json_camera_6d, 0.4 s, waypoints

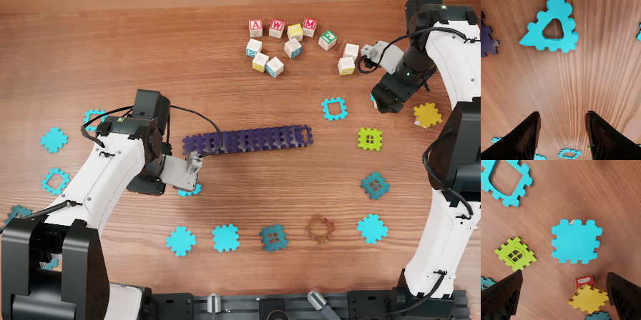R 331 -141 881, 3 31 95, 69 -69 21, 81. L -178 36 844, -9 29 95, -15 94 -30, 39. Camera 887, -3 -31 -95
{"right": {"position": [0.331, -0.141, 0.881], "rotation": [-0.719, -0.653, 0.236, 0.694, -0.689, 0.208], "gripper": 0.081}, "left": {"position": [-0.178, 0.036, 0.844], "rotation": [0.985, 0.168, 0.045, -0.147, 0.943, -0.298], "gripper": 0.039}}

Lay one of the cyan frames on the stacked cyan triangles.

{"right": {"position": [0.331, -0.141, 0.881], "rotation": [-0.719, -0.653, 0.235, 0.694, -0.689, 0.208], "gripper": 0.080}, "left": {"position": [-0.255, 0.029, 0.833], "rotation": [0.954, -0.269, 0.135, 0.296, 0.920, -0.258], "gripper": 0.056}}
